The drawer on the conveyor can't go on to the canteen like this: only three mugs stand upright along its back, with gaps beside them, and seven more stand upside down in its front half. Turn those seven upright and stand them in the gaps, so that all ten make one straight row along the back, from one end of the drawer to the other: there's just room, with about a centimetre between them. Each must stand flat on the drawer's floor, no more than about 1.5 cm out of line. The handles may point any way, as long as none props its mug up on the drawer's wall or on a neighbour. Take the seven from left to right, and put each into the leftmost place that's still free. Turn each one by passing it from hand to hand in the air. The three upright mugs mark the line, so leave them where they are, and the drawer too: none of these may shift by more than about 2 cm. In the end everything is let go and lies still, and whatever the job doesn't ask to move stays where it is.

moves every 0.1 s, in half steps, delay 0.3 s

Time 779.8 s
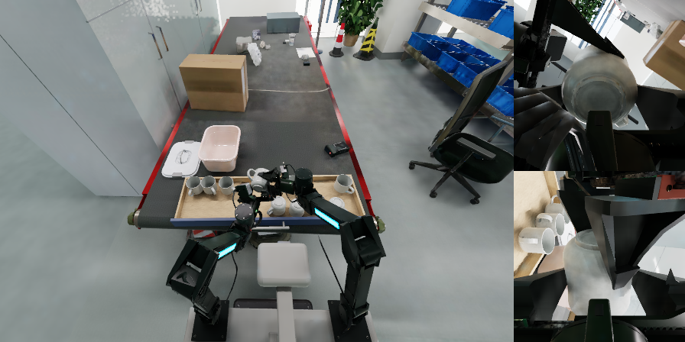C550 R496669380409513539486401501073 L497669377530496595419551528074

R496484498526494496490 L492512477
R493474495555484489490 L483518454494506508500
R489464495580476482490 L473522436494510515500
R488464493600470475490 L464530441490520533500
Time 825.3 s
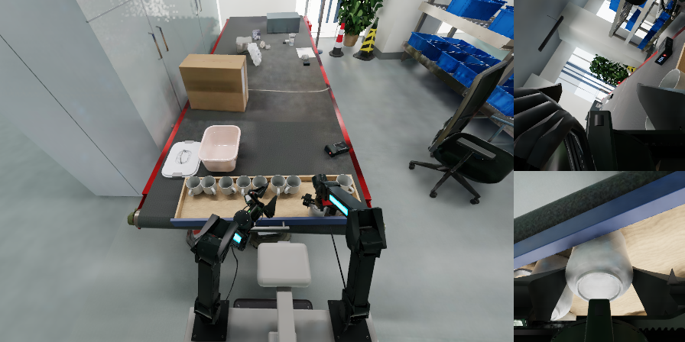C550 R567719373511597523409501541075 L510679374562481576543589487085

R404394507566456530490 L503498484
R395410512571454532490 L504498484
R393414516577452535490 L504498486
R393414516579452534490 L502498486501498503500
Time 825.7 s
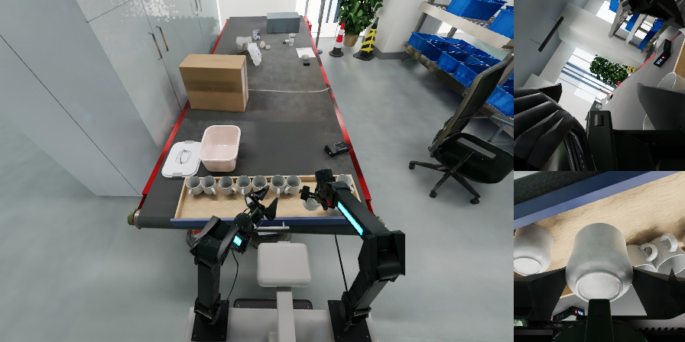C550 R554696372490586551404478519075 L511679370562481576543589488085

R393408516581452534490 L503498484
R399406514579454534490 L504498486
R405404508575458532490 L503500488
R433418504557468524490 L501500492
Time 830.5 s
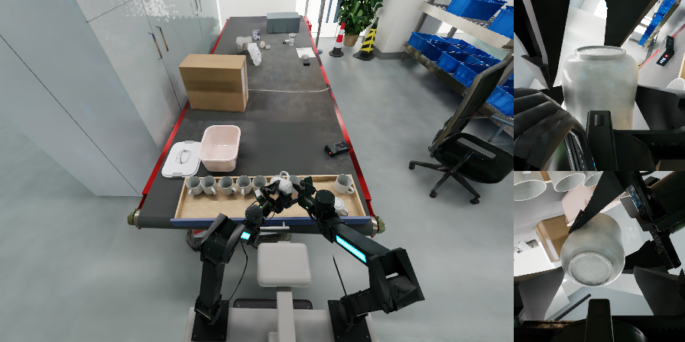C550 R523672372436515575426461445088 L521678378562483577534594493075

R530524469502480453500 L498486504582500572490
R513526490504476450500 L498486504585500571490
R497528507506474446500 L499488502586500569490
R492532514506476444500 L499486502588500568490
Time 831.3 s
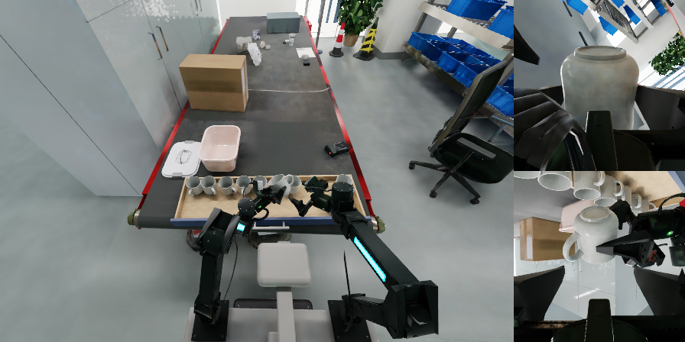C550 R532668365432536564432503427088 L520680381578485561458559569075

R494530515506478446500 L496494505588502553490
R495530513504480450500 L497494503583502546490
R499528506500486463500 L499494502562502533490
R502526501498490475500 L500492500543502521490
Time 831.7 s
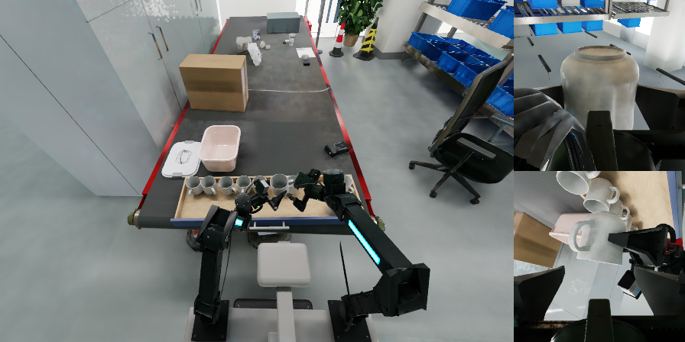C550 R530669371438553558452534419088 L519681382586486549449489585075

R504524495495496487500 L500490500523500508490
R503522493492498494500 L498490499510500502490
R503522493491500496500 L498488499
R503520493493500497500 L497488501
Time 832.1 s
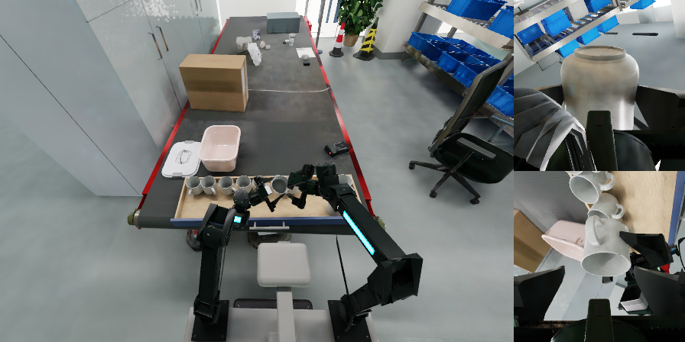C550 R529669374444560556465544417088 L519682383589487544455457578075

R503520493492500499500 L497488501
R503520493492500499500 L497486501
R503518493492500499500 L498488499
R502512494 L500490500
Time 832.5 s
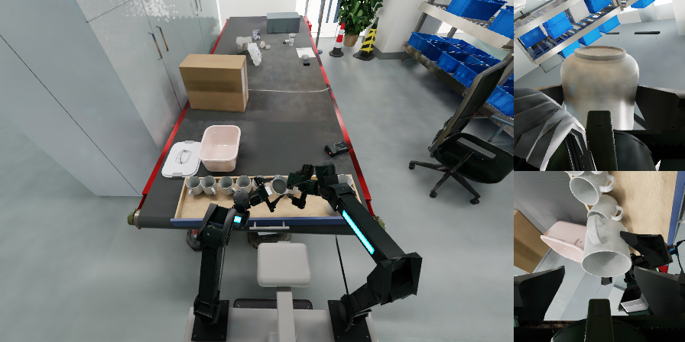C550 R529670374444561556465544417088 L519682383589488544456456578075

R502506496 L500492500
L500496500
hold
hold
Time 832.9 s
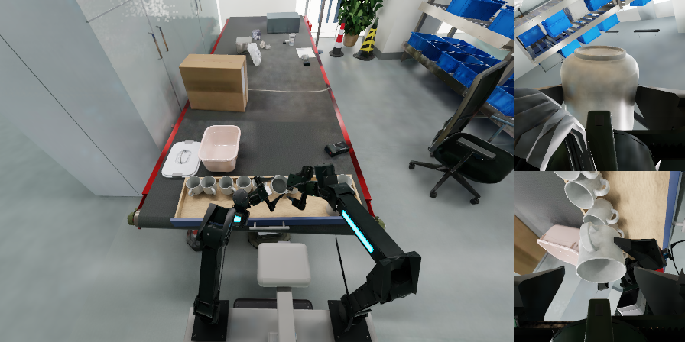C550 R529672373444563554466542416088 L519681383589487544455455577075

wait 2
R494502504
R486506507
R473510517502500501500
R461510525
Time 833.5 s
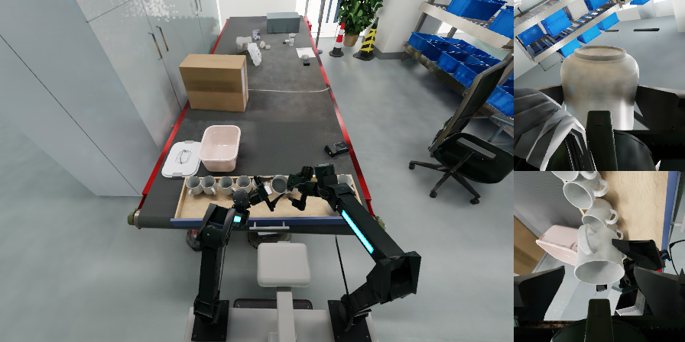C550 R529672372444564553466541416088 L519681383589486544455455577075

R459508530
R463506532504504502500
R469502526
R475502522
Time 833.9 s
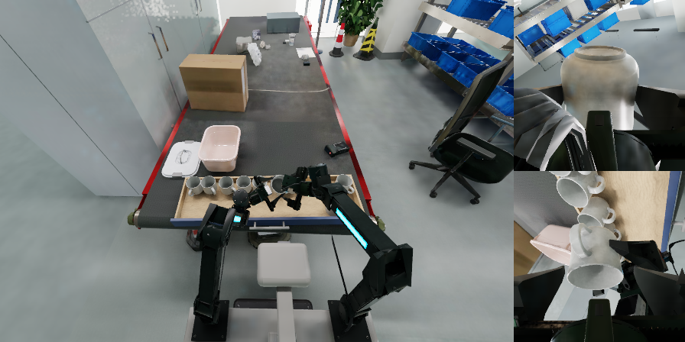C550 R524676375443564552467540415088 L519681383589486544455455577075

R484498517
R490496513
R493494510
R496494509
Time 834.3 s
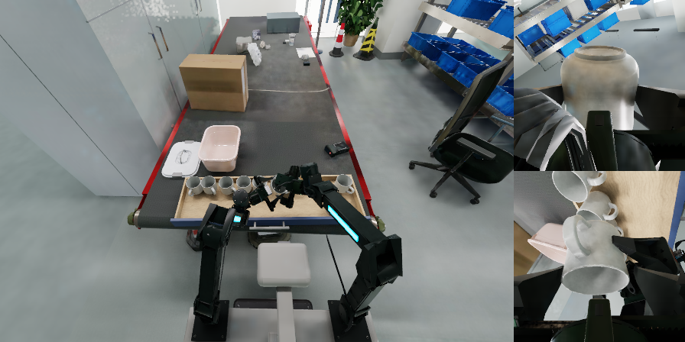C550 R518678378443564552466540415088 L519681383589486544455455577075

R499494508504502502460
R499494508504502502460
R495496502502500501460
R495496502502500501460
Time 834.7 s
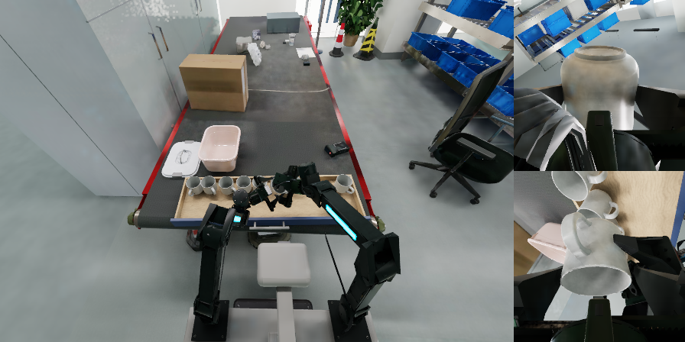C550 R517678379444563553466541415082 L519681383589486543455455577075

R497496503502500501460
R497496503
R497496501
hold
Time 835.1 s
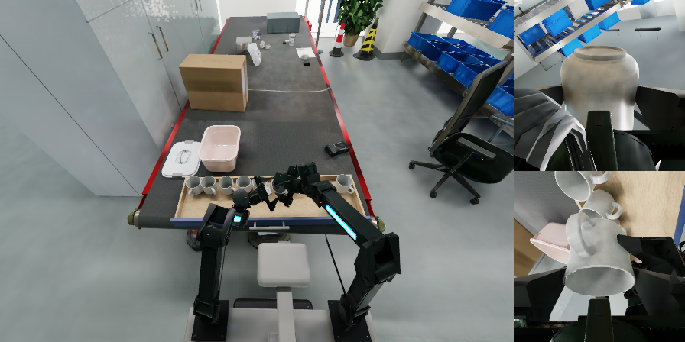C550 R517678380444563554466541416077 L519681383589486543456455577075

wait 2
L499500502498498499514
L497500501498498499513
R517500507497504501490 L486502496498498499511
R535498515496506500490 L481514483
R582498533488518502490 L457520473490504498500
R619498546482526501490 L436518466483504493500
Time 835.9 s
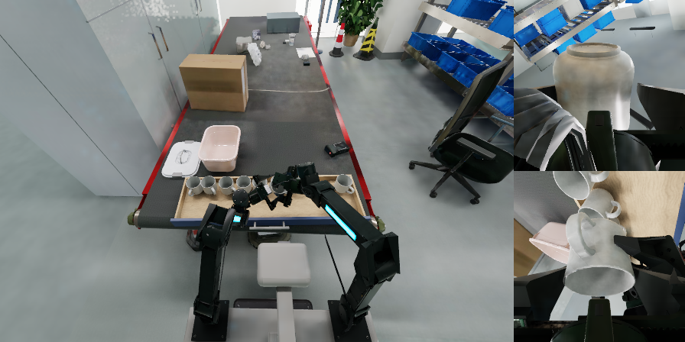C550 R517678379444563554465541416077 L518679383588484545453455576087

R641502558477534503490 L436510466467504480500
R636506558474534504490 L449502467454506470500
R615512556472534505490 L466494477440504462500
R599516553471534507490 L481490488434504457500
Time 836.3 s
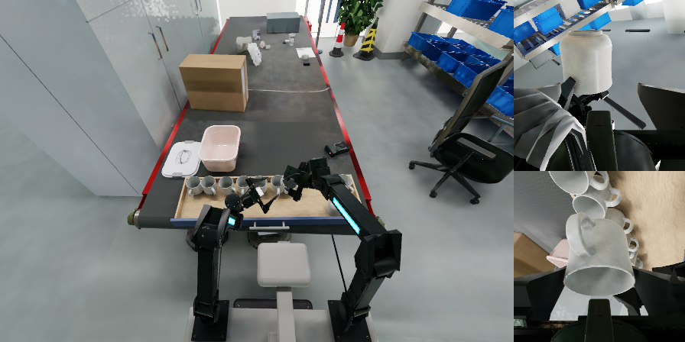C550 R533678387451567555453533418077 L509680380586483548450462578087

R576540552471534507490 L484490496428502454500
R564562553471536507490 L486494496428502454500
R545592554470538505490 L488494497428502454500
R531608555472538505490 L488496497426502455500
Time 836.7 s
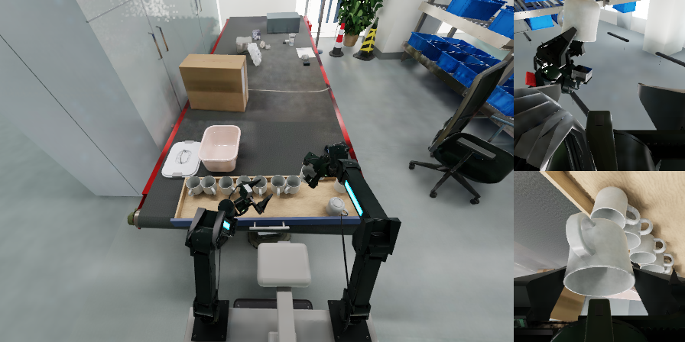C550 R555681399461575554434519427077 L502677378581479554445503583087

R518606545476530505490 L488496497426502455500
R510600537481524505490 L488498497426502455500
R506582522490514502490 L490500498426502454500
R503568512496508500490 L491502496426502454500
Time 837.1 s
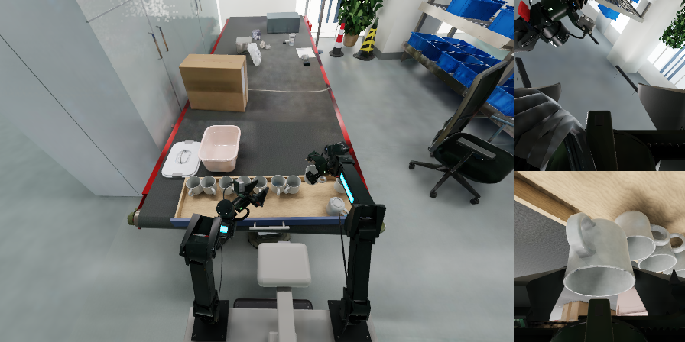C550 R563702410472584547417503445077 L498671378573482566454557568087

R504550506 L491502496431502458500
R505544504 L493504495436504462500
R506530502 L498508495453504473500
R506518502 L500508496468504482500
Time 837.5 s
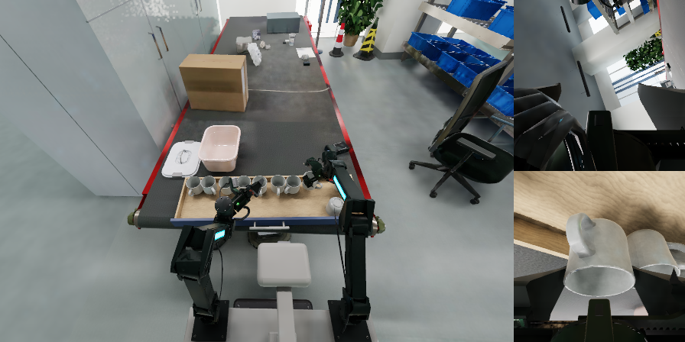C550 R563716413474586544413499451077 L496668378567490573475590536087

R504508502 L502510496483504493500
R504504500 L503508497492504499500
R504502500 L504506495
R505504498 L504504495
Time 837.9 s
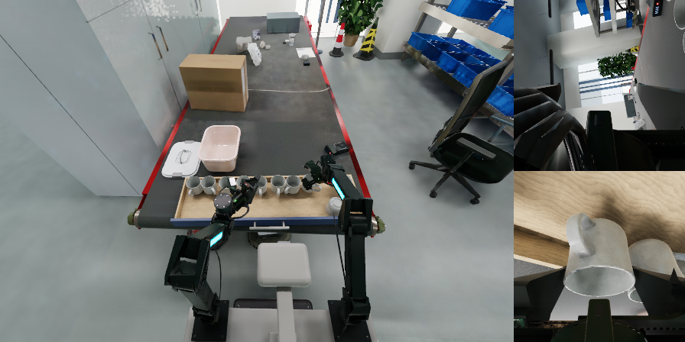C550 R563719413474586544413499451077 L495668378566496575488598515087

R505504498 L504506495
R505504498 L504506495
R505502498 L504506495
R503502499 L503504497
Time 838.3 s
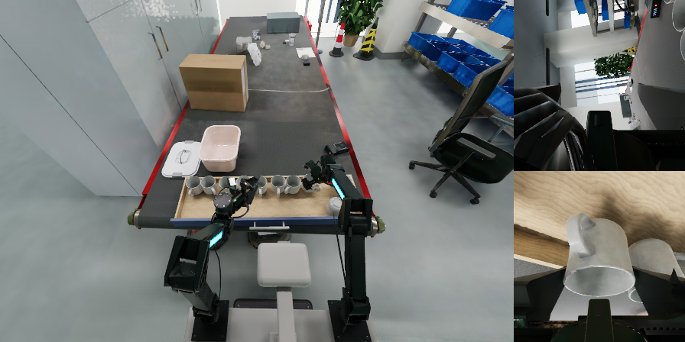C550 R563720413474585545413499451077 L495668378566498575489599513087

L503502497
hold
hold
hold
hold
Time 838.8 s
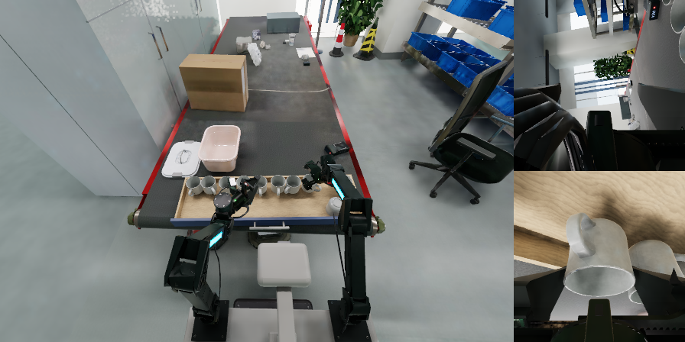C550 R563720413474586544413499451077 L495668378567498574488598513087

R500502500
R500504500
hold
R502504501
R502504501503500499514
R500504500502500501510
R500488500500500500507
R500472496 L502500501
R505450489495512502500 L506500501
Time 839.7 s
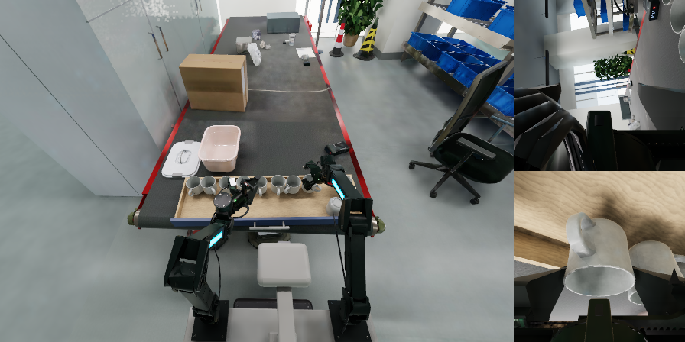C550 R563720413474585545413499451082 L495668378567498574488598513087

R510438481491524505500 L511500500
R527446466482552512500 L513500501
R539462454473576517500 L512500503
R549492440465598522500 L511500505
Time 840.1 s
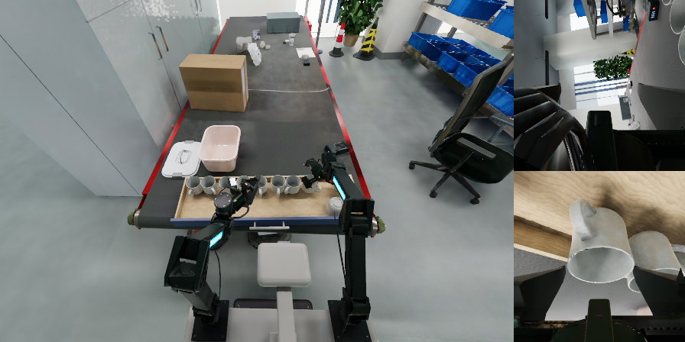C550 R564712413475585546411498455086 L496668377568498573488598513087

R553512436461610525500 L513498505
R554518434460614527500 L513498505
R555516432461616525500 L511500505
R555512432462616523500 L511500505
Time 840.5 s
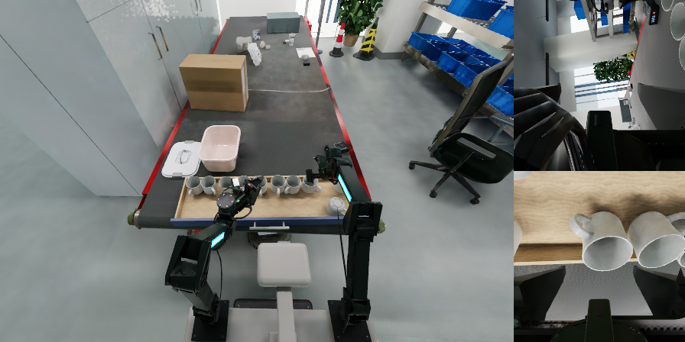C550 R571706404488591540402483508086 L499668377568498573488598513087

R554512429462616523500 L513498505
R551510430464616524500 L513498505
R552512429462616523500 L513500505
R546512433462606523500 L511500505
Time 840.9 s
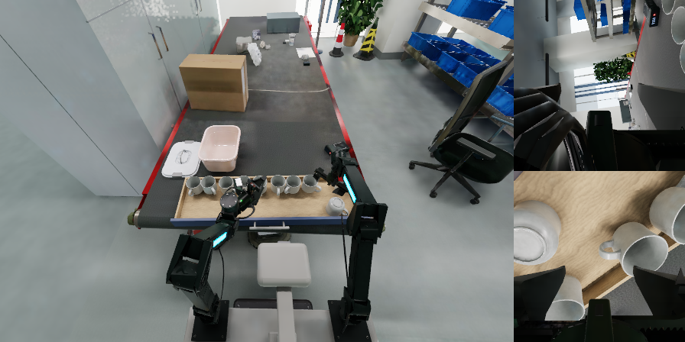C550 R578707395496596526428479566086 L502669377568498573488598513087

R541514435465598522500 L509498504
R526512448471572516500 L507498505
R516508463479548508500 L504500506
R505508478488524503500 L500500504
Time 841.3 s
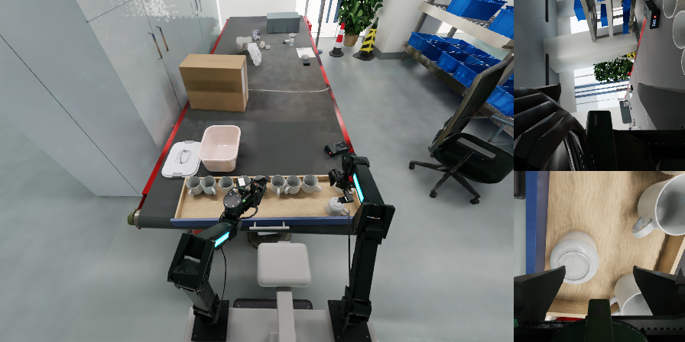C550 R587708385493599510490489599086 L504668377568498573488598513087

R501506483491510501500 L498498504
R502506486492504499500 L498498504
R502506486492502499500 L498498504
R502506486492502499500 L498498504
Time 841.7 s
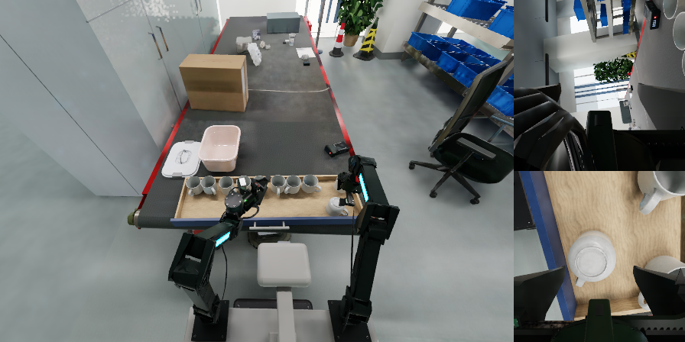C550 R590708381489599505517497598086 L505669377568499573488598513087

R502506486494502499500
R502506490
R502504494
hold
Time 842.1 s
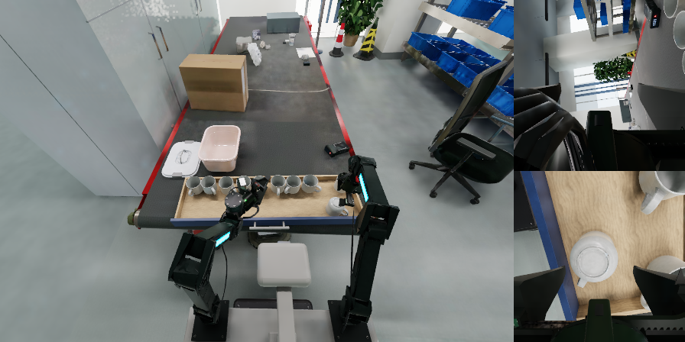C550 R590708380489599503518499598086 L505668378568498574488598513087

hold
hold
hold
R501508498
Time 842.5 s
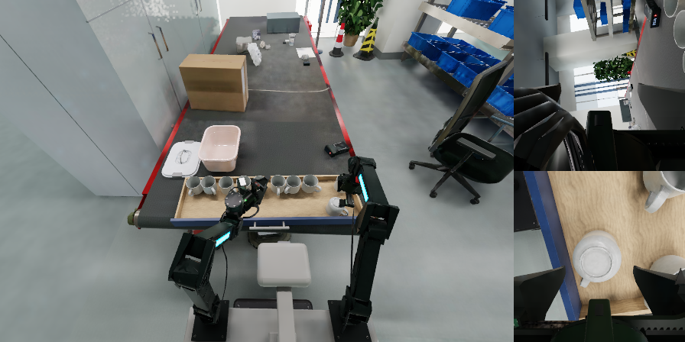C550 R590709379489599502518500598086 L505668378567498574488598513087

R501516498
R499532502501500498500
R502542505502500496500
R501546507
R501546509
